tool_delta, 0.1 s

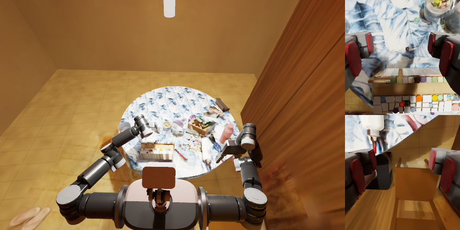R 378 1077 458, -3 100 1, 100 3 -1, 105. L -174 1086 712, 3 92 39, 100 -1 -7, 106. Camera 1246, 0 77 63, 100 0 0

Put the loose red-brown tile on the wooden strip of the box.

R500500500500500500501 L485517569501500497500
